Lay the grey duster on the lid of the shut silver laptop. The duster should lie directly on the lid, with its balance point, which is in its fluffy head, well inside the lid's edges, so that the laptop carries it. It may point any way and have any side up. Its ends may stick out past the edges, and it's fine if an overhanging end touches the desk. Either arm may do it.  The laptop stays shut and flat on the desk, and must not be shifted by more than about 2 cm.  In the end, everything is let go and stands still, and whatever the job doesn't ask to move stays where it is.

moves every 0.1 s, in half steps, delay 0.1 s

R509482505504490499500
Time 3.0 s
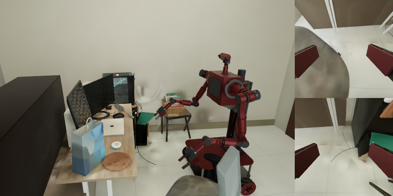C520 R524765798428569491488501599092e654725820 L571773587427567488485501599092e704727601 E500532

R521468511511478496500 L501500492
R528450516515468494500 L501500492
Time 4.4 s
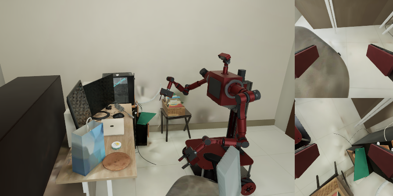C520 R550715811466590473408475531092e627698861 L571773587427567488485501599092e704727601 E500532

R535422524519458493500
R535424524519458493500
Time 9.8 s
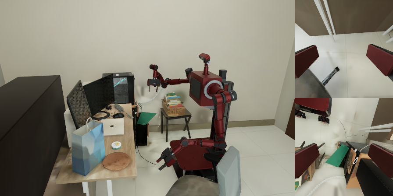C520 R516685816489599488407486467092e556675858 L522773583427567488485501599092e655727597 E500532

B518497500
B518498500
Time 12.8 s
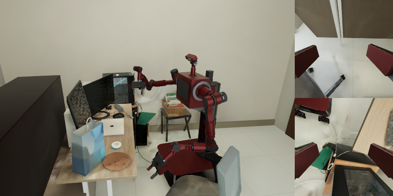C520 R471685788491599486411486457092e506675835 L504773557429567479473501596092e634727587 E500532

B518506513
B518506513
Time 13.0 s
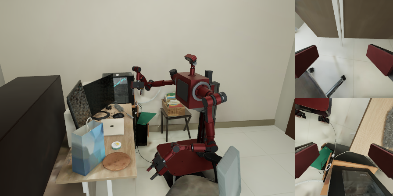C520 R468685785491599486411486456092e502675832 L504773555429567479472501596092e634727586 E500532

B519506513
B519506513
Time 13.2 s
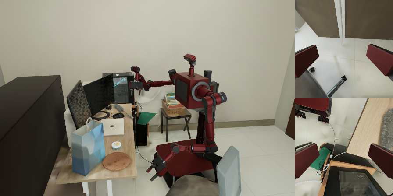C520 R465685782491599486412486455092e498675829 L504773552430567478471501596092e633727585 E500532

B519507512
B518507512
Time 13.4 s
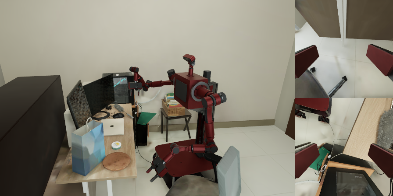C520 R462685779491599486413486454092e494675827 L503773549430567477470501595092e632727584 E500532

B518507512
B518506512
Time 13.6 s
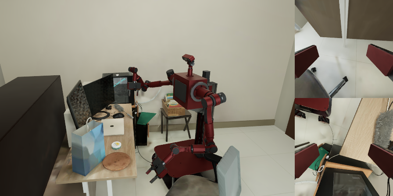C520 R459685776491599486413486453092e491675824 L503773547430567476469501595092e631727583 E500532

B518506513
B518506513
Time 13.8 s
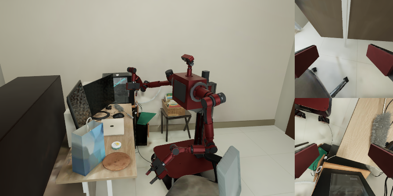C520 R456685773491599486414486452092e487675821 L502773544430567475468501595092e631727582 E500532

B518506513
B518506513
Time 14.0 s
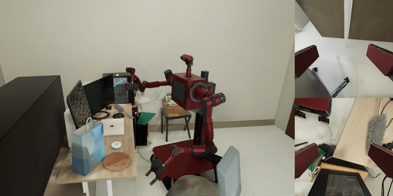C520 R453685769492599486414486451092e484675818 L502773542431567474466501594092e630727580 E500532

B519506512
B519506512
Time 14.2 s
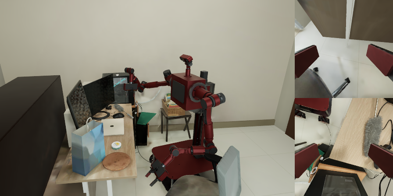C520 R450685766492599486415486450092e480675815 L502773539431567474465501594092e629727579 E500532

B519506512
B519507513
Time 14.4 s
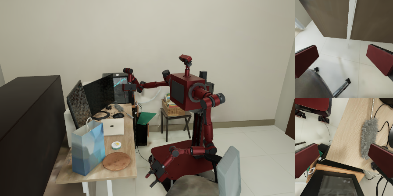C520 R447685763492599486415486449092e477675812 L502773536431567473464501593092e629727578 E500532

B518507513
B518507513
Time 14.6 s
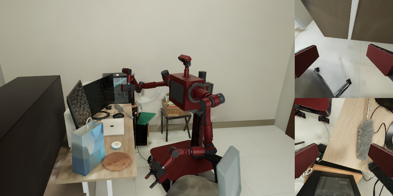C520 R444685760492599486416486448092e473675809 L502773534432567472463501593092e628727577 E500532

B518506513
B518506512
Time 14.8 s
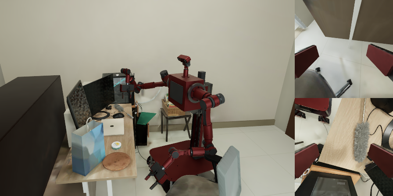C520 R441685756492599485417486447092e470675806 L502773531432567471462501592092e627727576 E500532

B518506512
B518506512
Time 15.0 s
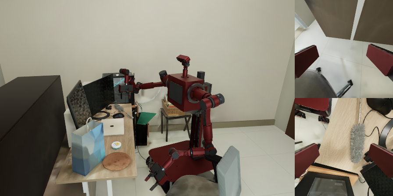C520 R438685753492599485417486446092e467675803 L502773528432567470461501592092e627727575 E500532

B514505509
B509503506
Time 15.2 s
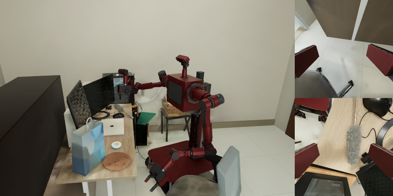C520 R436685749493599485418486445092e464675800 L502773526433567470460501592092e626727574 E500532

B505502503
hold
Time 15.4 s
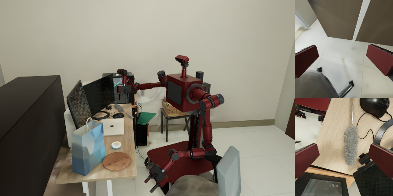C520 R434685747493599485418486444092e462675799 L502773524433567469459501591092e626727573 E500532

hold
hold
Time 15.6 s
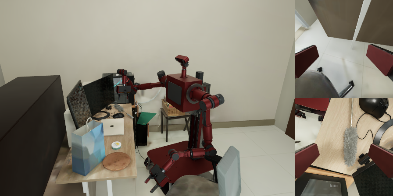C520 R434685747493599485419486444092e461675798 L502773524433567469459501591092e626727573 E500532

hold
R483514494
R464530486
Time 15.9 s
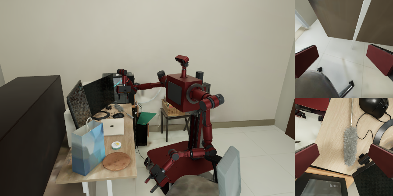C520 R433686747493599485419485444092e461675798 L502773524433567469459501591092e626727573 E500532

R463550485500498500500
R463564485500496500500
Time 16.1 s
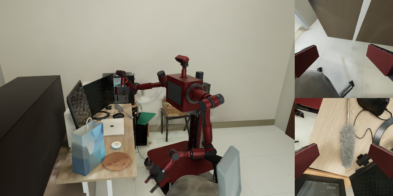C520 R429690745493599485419485443092e462676799 L502773524433567469459501591092e626727573 E500532

R474566490
R484562493e521538492
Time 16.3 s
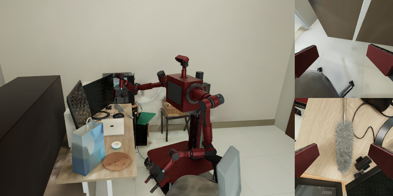C520 R425699744493599485420485442092e464680799 L502773524433567469459501591092e626727573 E500532

R489554495e521536487
R494548495
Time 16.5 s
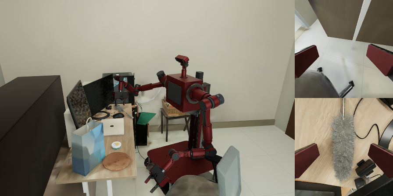C520 R423703744493599485420486442092e466682799 L502773524433567469459501591092e626727573 E500532

R497538497
R497528497
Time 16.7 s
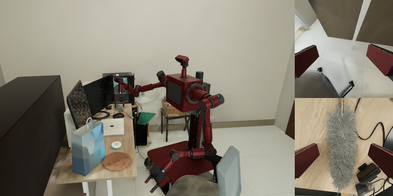C520 R423708743493599485420485442092e468685799 L502773524433567469459501591092e626727573 E500532

R499514497
hold
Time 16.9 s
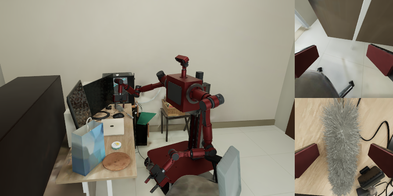C520 R422710743493599485420486442092e468686799 L502773524433567469459501591092e626727573 E500532

hold
hold
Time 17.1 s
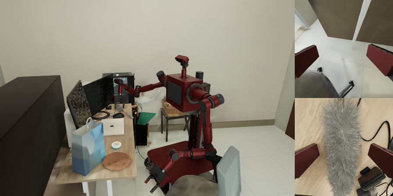C520 R422710743493599485420486442092e468686799 L502773524433567469459501591092e626727573 E500532

R500500500500500500460
R500502500500500500460
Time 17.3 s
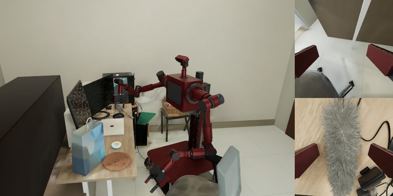C520 R422710743493599485420486442080e468686799 L502773524433567469459501591092e626727573 E500532

R500502500500498500460
R500500500500500500460
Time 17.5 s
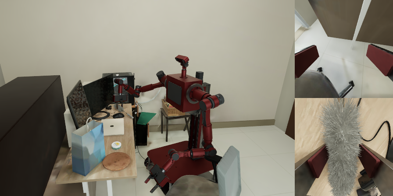C520 R422711743493599485420486442034e469686799 L502773524433567469459501591092e626727573 E500532

R500500500500500500466
R499500502500500500470
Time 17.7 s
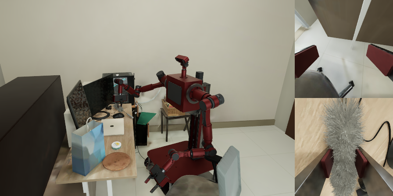C520 R422711743493599485420486442031e469686799 L502773524433567469459501591092e626727573 E500532

R500500500500500500470
R500500500500500500470
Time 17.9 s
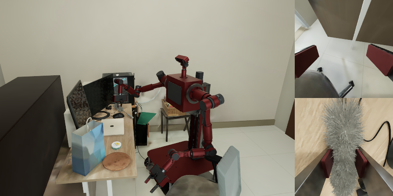C520 R422711743493599485420486442031e468686799 L502773524433567469459501591092e626727573 E500532

R502474501
R506450501
R506432487
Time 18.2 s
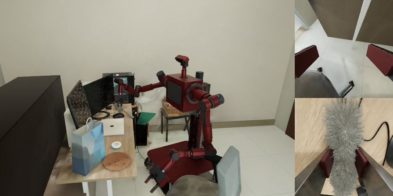C520 R423708743494599486420486442031e467685798 L502773524433567469459501591092e626727573 E500532

R506422476
R505434460
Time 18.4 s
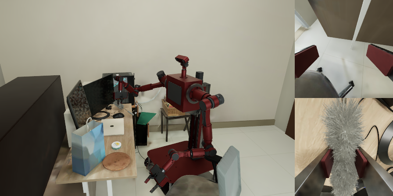C520 R424698741494599486419486442031e463681794 L501773524433567469459501591092e626727573 E500532

R502450451e470484430
R502474470e485496454
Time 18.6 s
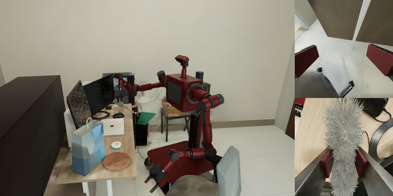C520 R424693737493599485420486442031e460679790 L501773524433567469459501591092e626727573 E500532

R501494492
hold
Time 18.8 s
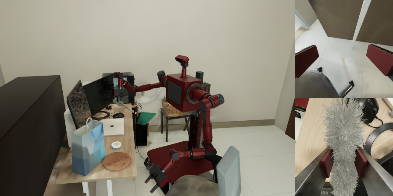C520 R424691734493599485420485442031e458678785 L502773524433567469459501591092e626727573 E500532

hold
hold
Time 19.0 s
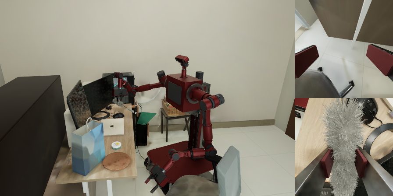C520 R424691733493599485420485441031e458678784 L502773523433567469459501591092e626727573 E500532

hold
R499498473
R497492448500504500490
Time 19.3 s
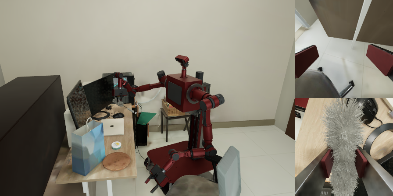C520 R424691732494599485420486442031e458678782 L502773524433567469459501591092e626727573 E500532

R498490427
R499490414498504499490
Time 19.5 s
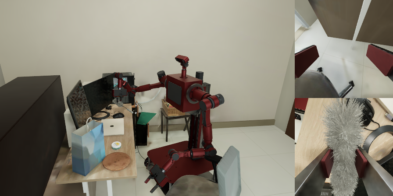C520 R424690727493599485419486444031e457678779 L502773524433567469459501591092e626727573 E500532

R499490399498506499490
R499490390500506500490e493492392
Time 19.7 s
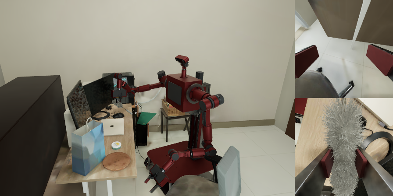C520 R424689718493599485417486446031e455677770 L501773524433567469459501591092e626727573 E500532

R500492386500506500490e499492388
R501494384500506500490
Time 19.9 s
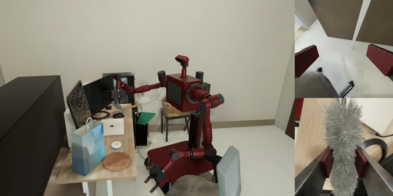C520 R424688706493599485416486448031e455675759 L501773524433567469459501591092e626727573 E500532

R500498386500506500490
R499502388500506500490
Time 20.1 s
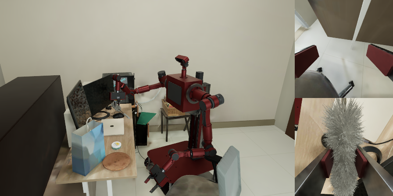C520 R423688694493599485414486450031e455674748 L501773524433567469459501591092e626727573 E500532

R501508389500506500490
R503512390500506500490
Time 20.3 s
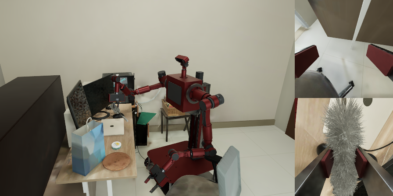C520 R423689682492599486413486453031e458673737 L501773524433567469459501591092e626727573 E500532

R502518398
R501524404500504500490
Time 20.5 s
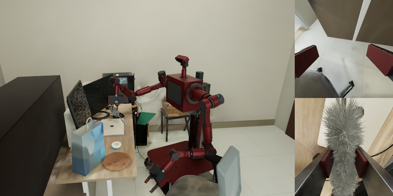C520 R423690670492599486412486455031e462672725 L502773524433567469459501591092e626727573 E500532

R497534422
R500538432
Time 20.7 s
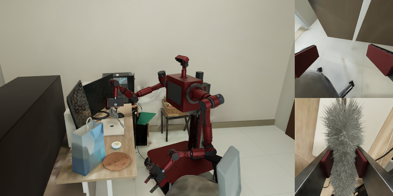C520 R422693661491599486411486456031e467671716 L502773524433567469459501591092e626727573 E500532

R497542453
R498546466
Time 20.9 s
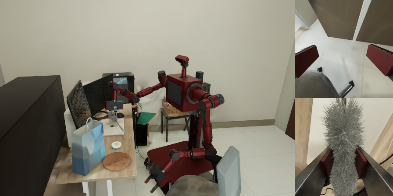C520 R422697654491599486411486456031e470671712 L502773524433567469459501591092e626727573 E500532

R496542479
R496538489
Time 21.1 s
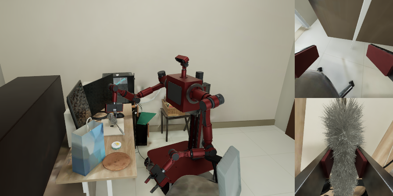C520 R421703650491599486411486456031e471672710 L502773524433567469459501591092e626727573 E500532

R498530495e518514490
R499522497e518512490
